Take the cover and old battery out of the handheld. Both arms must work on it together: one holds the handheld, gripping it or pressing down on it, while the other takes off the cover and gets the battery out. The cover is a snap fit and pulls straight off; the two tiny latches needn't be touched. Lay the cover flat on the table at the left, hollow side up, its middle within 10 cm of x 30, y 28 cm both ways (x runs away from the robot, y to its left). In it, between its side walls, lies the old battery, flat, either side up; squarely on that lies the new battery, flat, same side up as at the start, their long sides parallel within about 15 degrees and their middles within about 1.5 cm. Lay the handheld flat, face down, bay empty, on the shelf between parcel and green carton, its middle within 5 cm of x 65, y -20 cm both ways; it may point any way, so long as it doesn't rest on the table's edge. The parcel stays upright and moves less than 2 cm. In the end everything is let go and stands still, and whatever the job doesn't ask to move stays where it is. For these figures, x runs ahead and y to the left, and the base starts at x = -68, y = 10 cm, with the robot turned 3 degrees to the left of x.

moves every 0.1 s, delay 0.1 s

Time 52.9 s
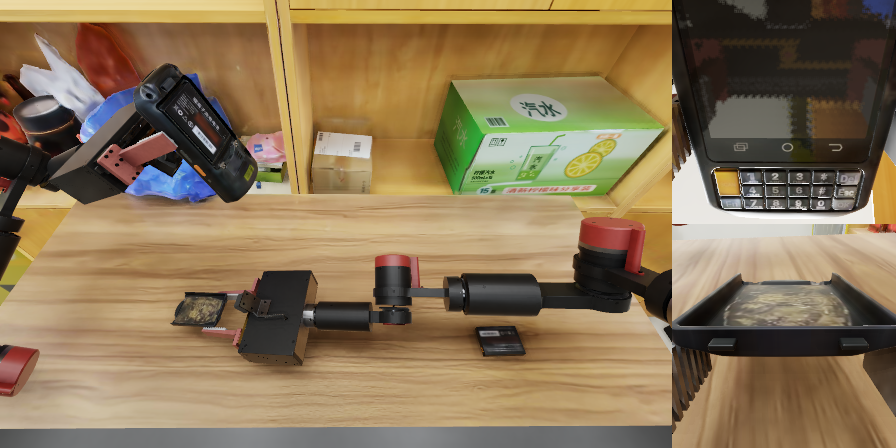C550 R447626304403523512512500599058e589593300 L459545322587456480519493598069e371607278 E500550

hold
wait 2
R501504500
R501509500
R500511500
R500511500
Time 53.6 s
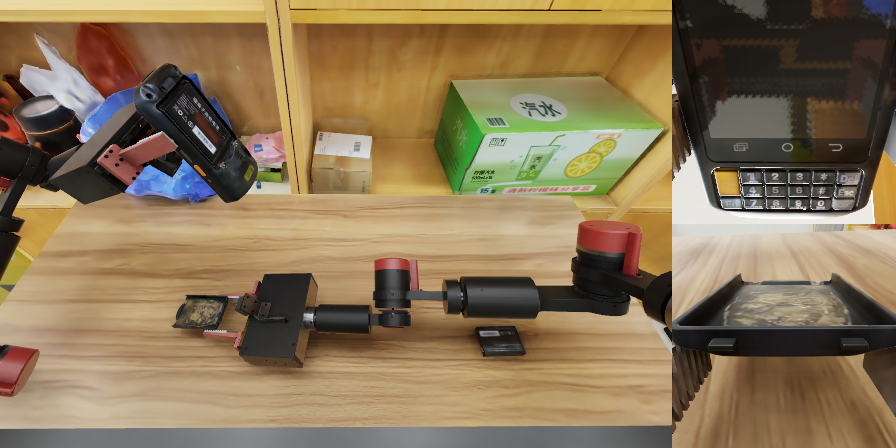C550 R447629304403523512512501599058e589595300 L459545322587456480519493598069e371607278 E500550

R501511500501499500490
R501511500
R500505500500500500514
R500500500500500500513
R500500500500500500507
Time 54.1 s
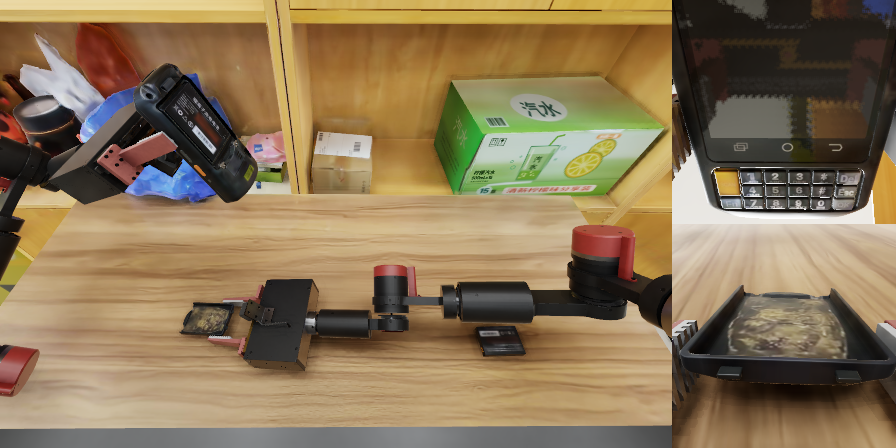C550 R447634304403523511512500599066e588596299 L459545322587456480519493598069e371607278 E500550

hold
hold
hold
R502490499
R503480499
R511474499
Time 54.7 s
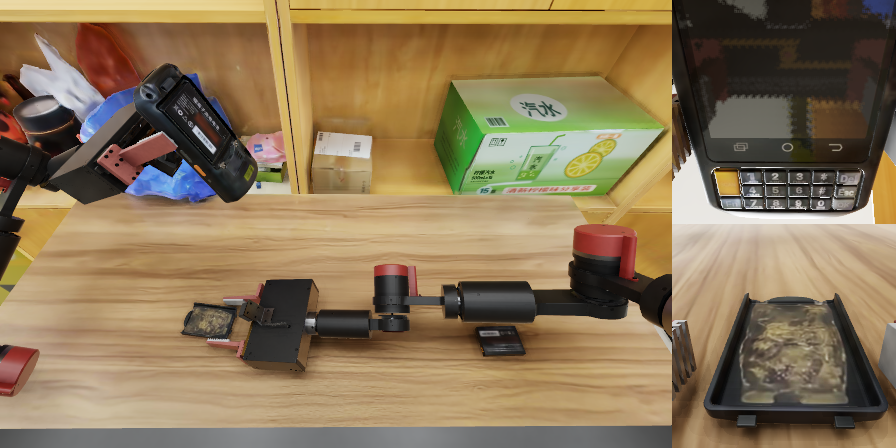C550 R447631303403523511512500599070e590595299 L459545322587456480519493598069e371607278 E500550

R519474499
R525473498
R529471497
R518484500
R505497502
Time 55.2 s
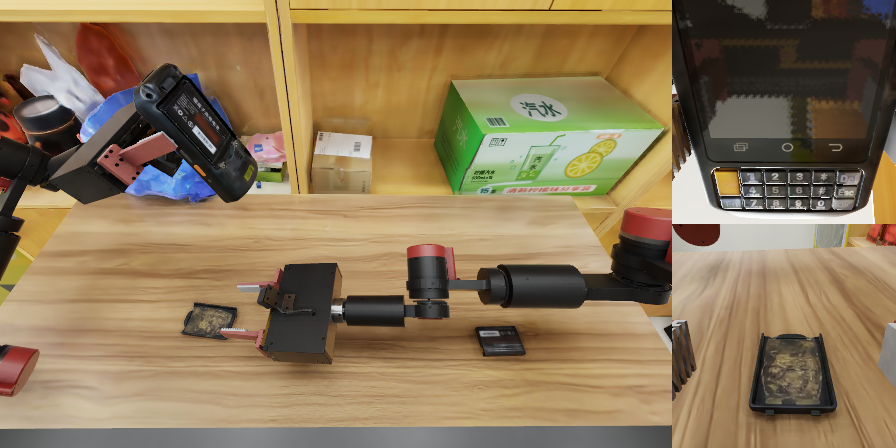C550 R458617302403523511511500599070e601591301 L460545322587456480519493598069e371607278 E500550

hold
hold
R509479503506503504500
R519458505513505509500
R523454507514506510500
R523455508513507509500
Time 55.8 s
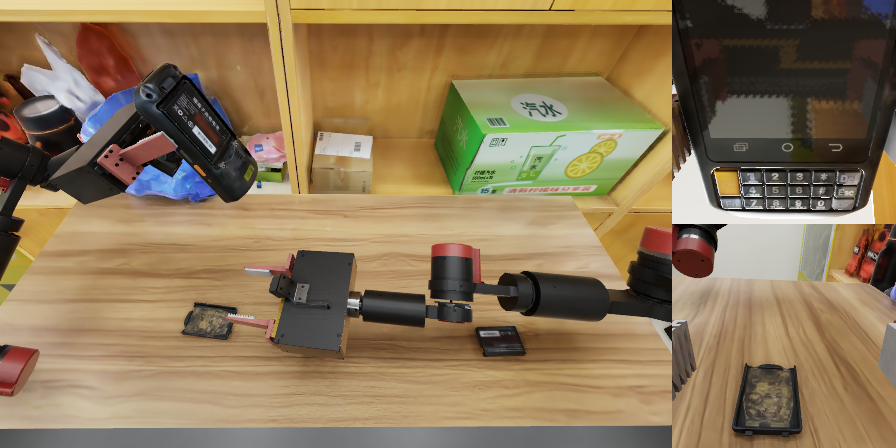C550 R465602304402510520518487597070e609597296 L460545322587456480519493598069e371607278 E500550

R523454507513507509500
R522454506514506509500
R518454508511504509500
R514454509508503510500
R507453511503500510500
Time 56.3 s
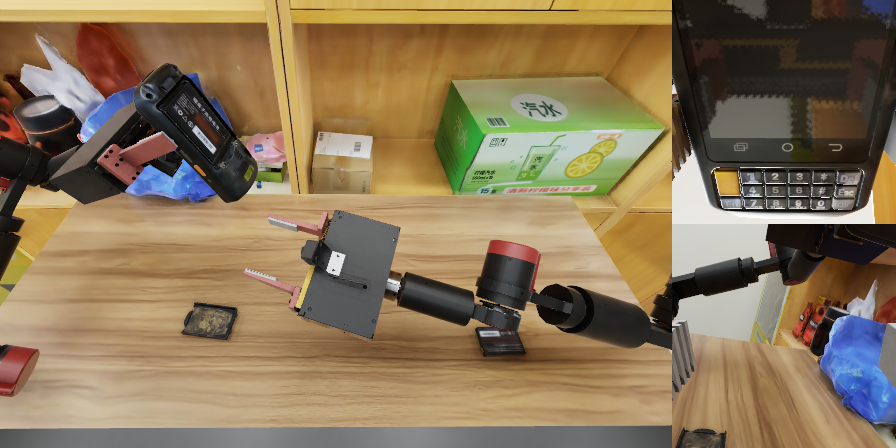C550 R475579308405489528530471591070e615602290 L460545322587456480519493598069e371607278 E500550

R501453513499496509500
R495450515496493509500
R490450517492491509500
R487450517491490509500
R486450517490489509500
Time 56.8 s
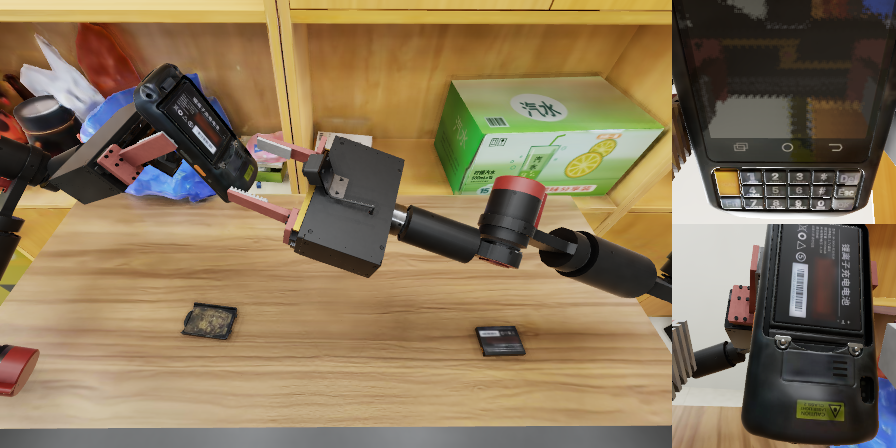C550 R473552316406474520525485596070e614589299 L460545322587456480519493598069e371607278 E500550

R492471509495494505500
R499493501
hold
hold
hold
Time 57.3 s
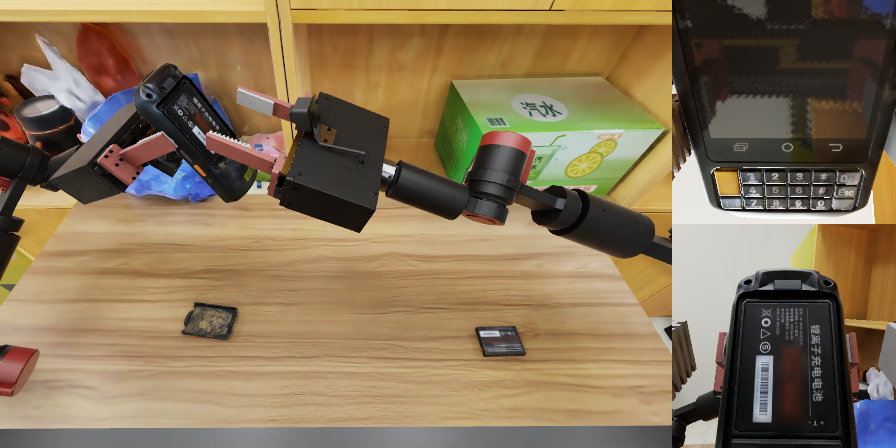C550 R470542320406469515518493598070e610579305 L460545322587456480519493598069e371607278 E500550

R494500501500500500492
R488501503500500500492
R489501501
R490502502500500500494
R488502503500500500494
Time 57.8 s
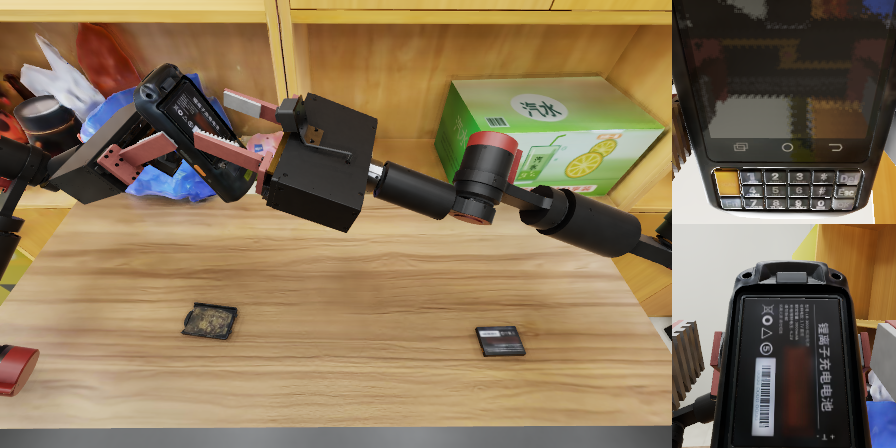C550 R466543320406469515518492598061e607579306 L460545322587456480519493598069e371607278 E500550

R489502502
R491502501
R495501501500500500495
R498500500
R499500500500500500480
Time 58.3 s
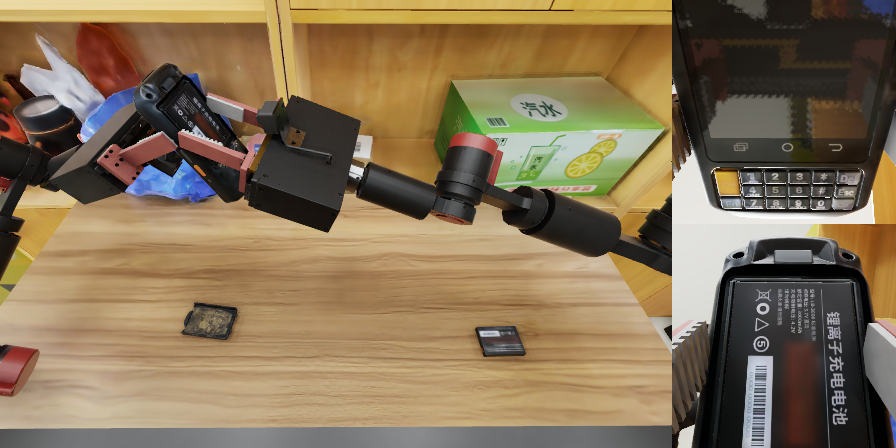C550 R462544321406469515518493598056e603579306 L460545322587456480519493598069e371607278 E500550

R500500500500500500481
R500500500500500500489
R500500500500500500489
R500500500500500500489
R503498499
R507497499
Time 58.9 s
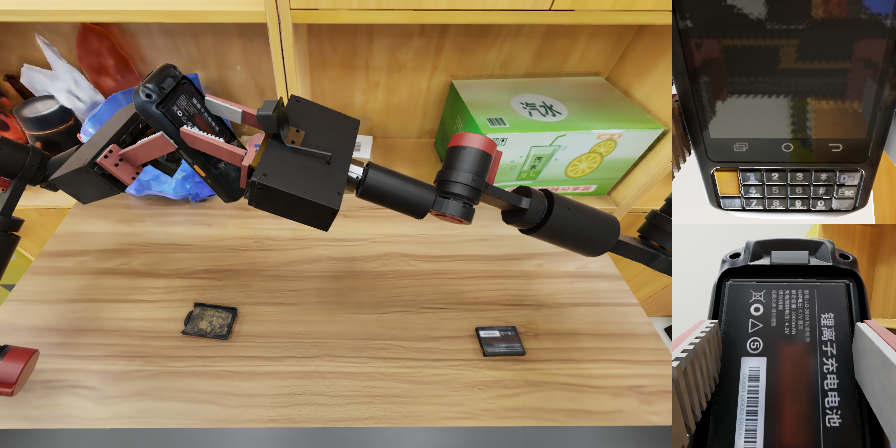C550 R462544321406469515518493598048e603579306 L460545322587456480519493598069e371607278 E500550

R510496498
R512494498
R509495498
R512489492499501502490
R517482484497501503490
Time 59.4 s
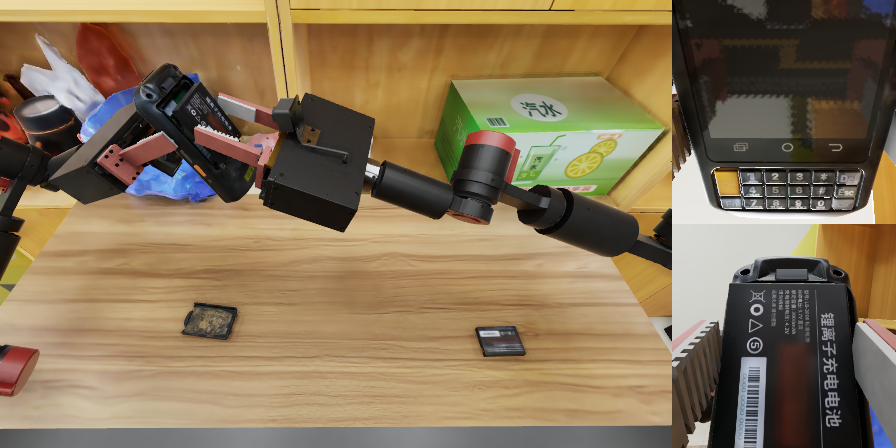C550 R468541319406469516519493598048e606582304 L460545322587456480519493598069e371607278 E500550

R519476477495501506490
R518472472494502508490
R517472470494502509490
R518471470494502509490
R510483483496501505490
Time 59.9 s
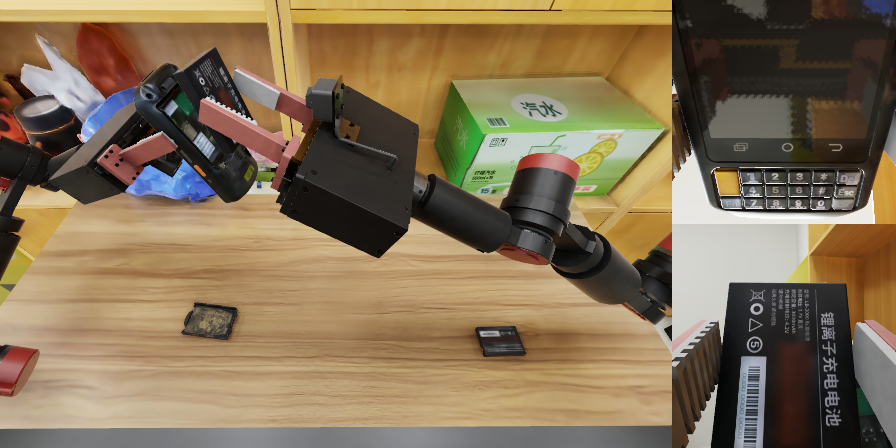C550 R478526304412458523522506597048e603597298 L460545322587456480519493598069e371607278 E500550

R502496497
hold
hold
hold
R495503498499499499490e499497502
R481514493498495494490e494491507
